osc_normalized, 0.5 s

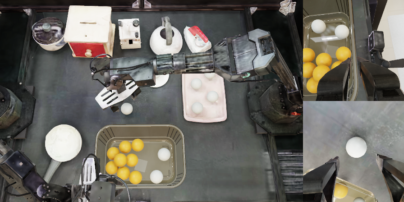R 4 56 71, 0 0 -100, 58 -81 0, 56. L -258 64 126, 6 -71 -71, -100 1 -9, 7. Camera -294 -12 867, 35 -2 -93, -3 -100 1

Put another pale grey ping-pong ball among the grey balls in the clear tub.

[-0.003, 0.001, -0.231, 0.000, 0.000, 0.000, -0.56, 0.000, 0.000, 0.000, 0.000, 0.000, 0.000, 1.00]
